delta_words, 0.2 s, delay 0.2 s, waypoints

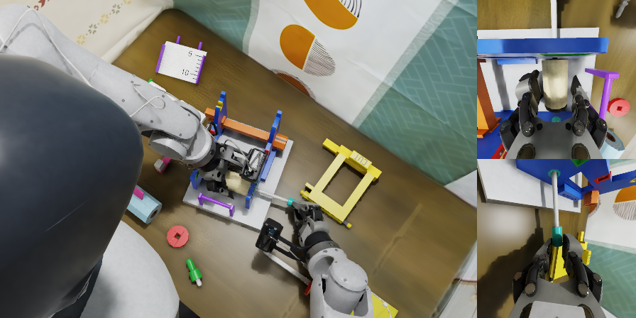R 142 1056 259, -21 57 79, 28 -74 61, 18. L -10 1063 318, 47 86 -18, -36 0 -93, 57. Camera 1105, 0 94 33, 100 0 0

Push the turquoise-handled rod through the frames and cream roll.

R left 4 away 2 tipaway 1 close 18 L left 10 up 40 away 10 tipaway 0 open 1
